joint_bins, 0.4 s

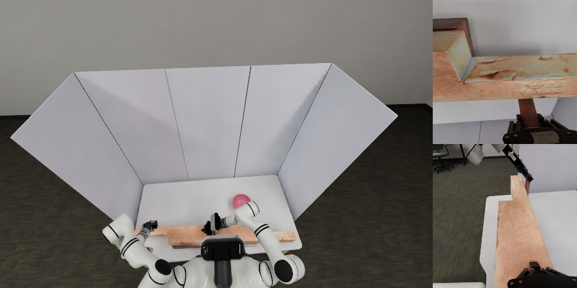R joints 99 110 128 -70 -76 48 -163, 281 93 157, 1 72 -70, 100 -2 0, 0. L joints -53 -55 -139 98 52 -53 1, 339 426 184, 66 -2 -75, 3 100 -1, 30. Camera -77 34 1421, 66 -4 -75, -5 -100 1

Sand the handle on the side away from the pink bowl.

128 128 128 128 128 128 128 0 133 132 129 112 147 136 109 0
